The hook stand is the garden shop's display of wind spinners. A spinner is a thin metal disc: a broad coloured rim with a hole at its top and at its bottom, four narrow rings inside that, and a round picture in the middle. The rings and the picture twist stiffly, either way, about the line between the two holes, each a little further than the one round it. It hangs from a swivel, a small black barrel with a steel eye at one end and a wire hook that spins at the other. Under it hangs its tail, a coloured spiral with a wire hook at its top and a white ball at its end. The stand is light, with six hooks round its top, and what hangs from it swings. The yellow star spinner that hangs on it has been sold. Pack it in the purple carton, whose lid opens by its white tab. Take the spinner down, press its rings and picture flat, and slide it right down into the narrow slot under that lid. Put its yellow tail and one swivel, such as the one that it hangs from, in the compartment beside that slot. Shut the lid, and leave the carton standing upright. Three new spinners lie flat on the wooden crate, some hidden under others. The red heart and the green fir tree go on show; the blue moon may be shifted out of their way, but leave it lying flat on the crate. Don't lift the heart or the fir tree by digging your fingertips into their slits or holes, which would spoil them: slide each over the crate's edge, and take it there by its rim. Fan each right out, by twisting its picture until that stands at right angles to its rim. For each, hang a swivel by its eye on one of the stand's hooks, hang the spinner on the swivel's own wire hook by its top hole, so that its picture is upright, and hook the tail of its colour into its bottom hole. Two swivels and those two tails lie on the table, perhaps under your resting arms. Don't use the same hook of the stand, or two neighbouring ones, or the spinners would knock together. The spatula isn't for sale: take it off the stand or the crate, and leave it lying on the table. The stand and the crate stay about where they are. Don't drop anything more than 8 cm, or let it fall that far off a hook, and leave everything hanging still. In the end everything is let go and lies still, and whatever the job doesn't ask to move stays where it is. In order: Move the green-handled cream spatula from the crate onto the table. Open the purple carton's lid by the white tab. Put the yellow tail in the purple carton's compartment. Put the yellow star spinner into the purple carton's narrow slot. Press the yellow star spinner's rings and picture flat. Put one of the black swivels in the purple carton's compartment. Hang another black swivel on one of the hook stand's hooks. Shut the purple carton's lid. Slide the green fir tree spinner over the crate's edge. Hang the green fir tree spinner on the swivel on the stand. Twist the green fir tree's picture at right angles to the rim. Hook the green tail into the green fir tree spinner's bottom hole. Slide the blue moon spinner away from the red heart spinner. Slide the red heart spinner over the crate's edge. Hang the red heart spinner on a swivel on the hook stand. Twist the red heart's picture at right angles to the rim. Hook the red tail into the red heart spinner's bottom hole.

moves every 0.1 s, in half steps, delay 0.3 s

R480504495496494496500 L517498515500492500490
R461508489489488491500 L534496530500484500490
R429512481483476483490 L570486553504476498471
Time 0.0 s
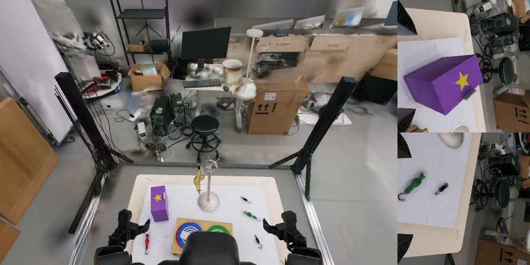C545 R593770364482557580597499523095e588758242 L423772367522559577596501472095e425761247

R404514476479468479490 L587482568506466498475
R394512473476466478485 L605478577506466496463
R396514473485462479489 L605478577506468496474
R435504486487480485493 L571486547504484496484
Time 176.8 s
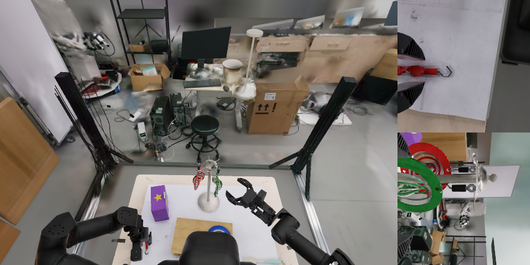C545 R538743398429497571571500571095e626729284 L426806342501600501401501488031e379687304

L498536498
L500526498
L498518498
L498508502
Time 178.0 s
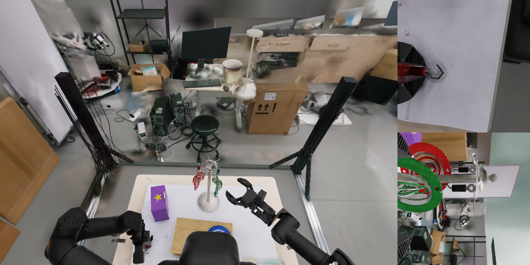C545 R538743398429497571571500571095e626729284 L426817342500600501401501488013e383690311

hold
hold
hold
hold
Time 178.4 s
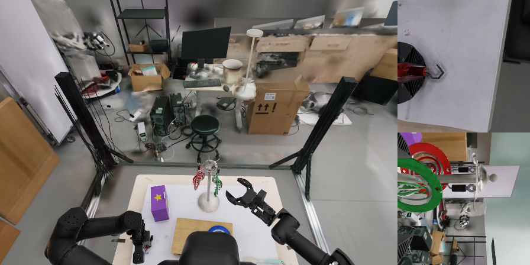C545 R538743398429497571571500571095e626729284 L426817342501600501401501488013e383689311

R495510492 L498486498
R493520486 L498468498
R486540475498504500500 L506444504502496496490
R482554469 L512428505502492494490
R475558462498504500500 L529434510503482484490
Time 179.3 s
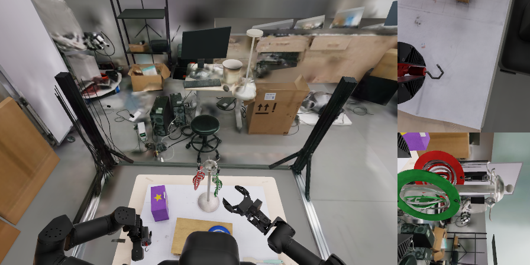C545 R534753391432497573573499568095e624734281 L429803342509600500403508478013e377689299

R477558461e478534471 L557458516502460466490
R480560463496504498500e476534470 L557458514502460466490
R482556465496506498500 L557456518502462466490
R486542473 L557458520502462466490e510552441
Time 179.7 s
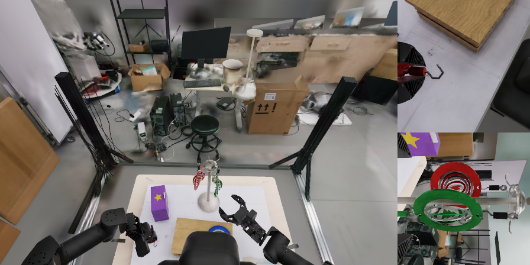C545 R529764384434498575575499566095e621739277 L440795344531595506417530452013e374699284

R489534479498502500500 L556462522502460468490
R495518490 L558470522500460468490
R498508494 L560472528500462466490
L558476534502464466490
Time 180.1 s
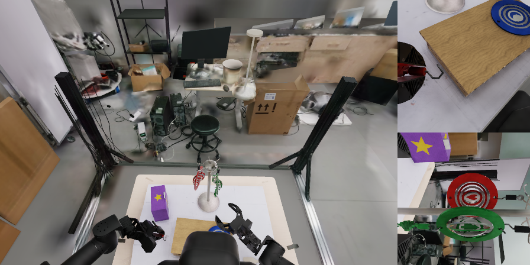C545 R526774378436500577577500564095e617744273 L451787348549585519444547432013e375713270

L559480540502462466490
L559484546500462466490
L562486552500464466490
L560490562502464466490
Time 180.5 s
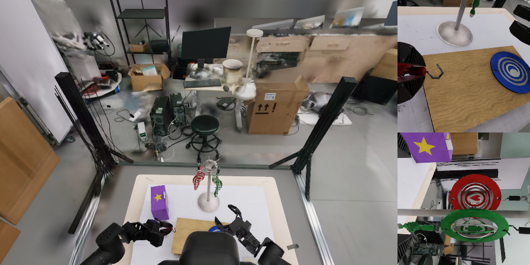C545 R526775377437500577577500563095e616745272 L463782355560571536479557421013e379722264

L563492566502462466490
L561496572500462466490
L561498574500464466490
L559500576502462466490
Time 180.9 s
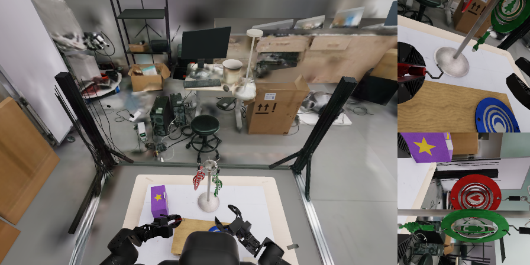C545 R526775377437500577577500563095e616745272 L474781367563556554517558420013e387737263

L559500576502462466490
L559500574500464466490
L557500574500464468490
L551498567500470474490
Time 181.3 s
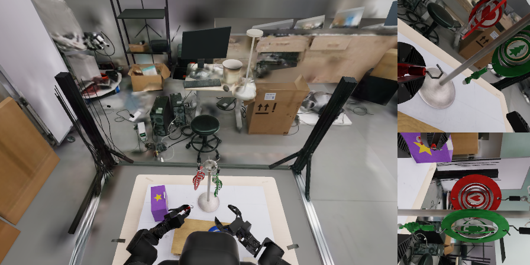C545 R526775377437500577577500563095e616745272 L485781383557541572552550431013e406755265

L544498561501476478490
L532494558501484486490
L527492550499490490490e527506550
L517486547500494496490e504498554
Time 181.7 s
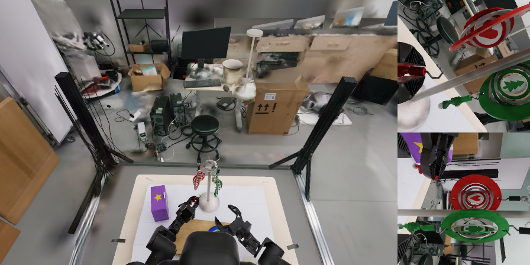C545 R526775377437500577577500563095e616745272 L496781397545530584577536447013e427766270

L515484541
L510486533
L510490525
L507494512e487494523
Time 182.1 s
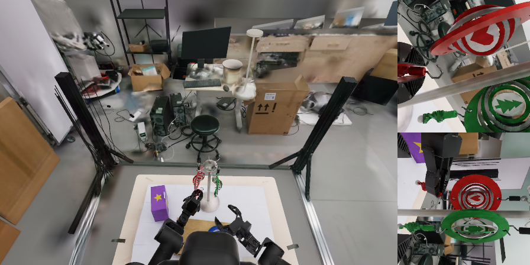C545 R526775377437500577577500563095e616745272 L500780407540528587582531452013e434768278

L504496504e485496513
hold
L502496502
L502496502
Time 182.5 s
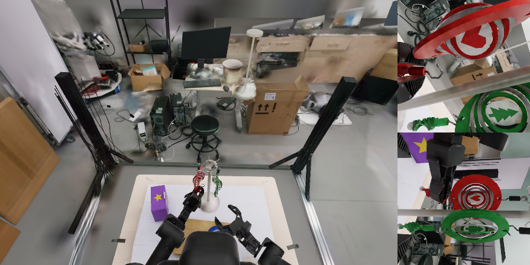C545 R526775377437500577577500563095e616745272 L501779410540528587582531452013e434767283

L502496502
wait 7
L498498500500502498490
L498498500500506498490
L492500501500510496490
L488498501498512496490e461488513
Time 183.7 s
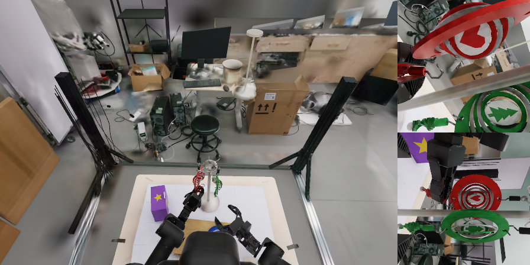C545 R526775377437500577577500563095e616745272 L502778411541527587582531452013e433767284

L484500503498508498490e463488514
L486496505500506500490
L494500500
L492500503
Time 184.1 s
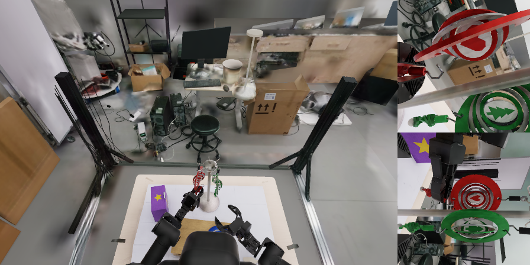C545 R526775377437500577577500563095e616745272 L501778410548527584579528446013e429766285

L496502500
L496502500
L496502500
L496502500
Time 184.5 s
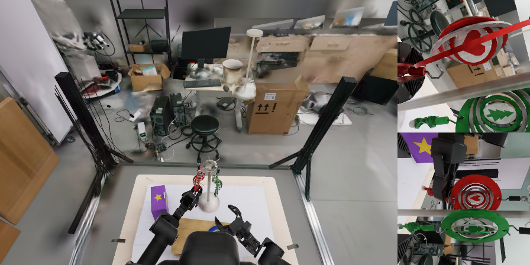C545 R526775377437500577577500563095e616745272 L500778411550527583578528444013e427765286

L496502500
hold
hold
hold
L498500500
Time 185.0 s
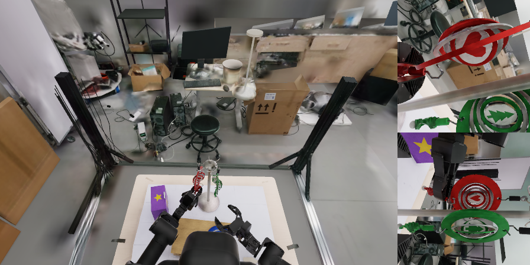C545 R526775377437500577577500563095e616745272 L500778411550527583578528444013e426765286

L496502500
L492502501
L490502501
L490504501500500496490
L490504501499498492490
L492508501495496484490
L498506500493496478490
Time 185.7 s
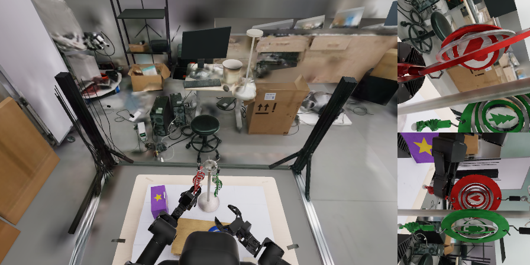C545 R526775377437500577577500563095e616745272 L498778411550526583578528444013e426765286

L502506498492494476490
L504506498492494476490
L504506498492494474490e505502492
L504504498494494474490e502502494
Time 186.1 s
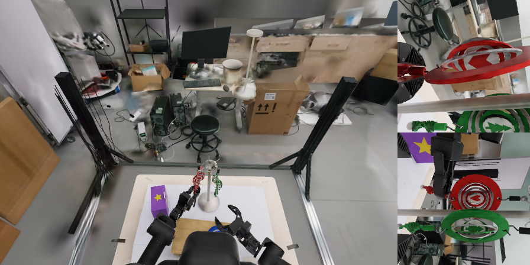C545 R526775377437500577577500563095e616745272 L497778411551523583582516445013e427765283

L506506496495496480490
L508506495495496484490
L504502500497498492490
Le494498502
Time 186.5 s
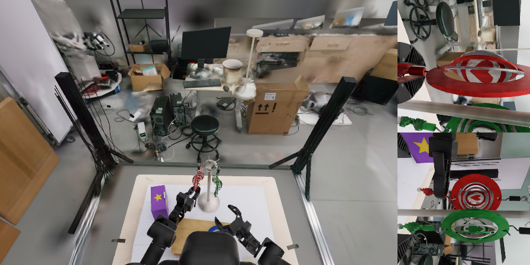C545 R526775377437500577577500563095e616745272 L498779411551517584585499448013e429766281

hold
hold
hold
hold
